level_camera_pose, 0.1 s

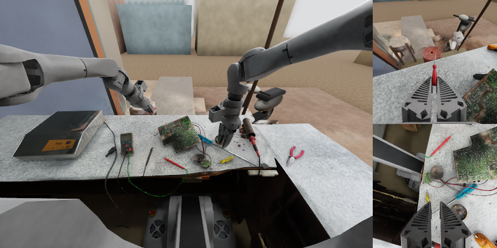R 181 474 486, -4 100 -3, -30 2 95, 28. L -221 451 748, 19 81 56, 95 -2 -30, 14. Base. Camera 573, 0 59 81, 100 -1 0
R545619372496600497470502595028 L445613437519581556595498470014 B500500500

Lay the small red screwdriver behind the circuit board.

R548625367500600500457500590029 L443622440518581556595499470000
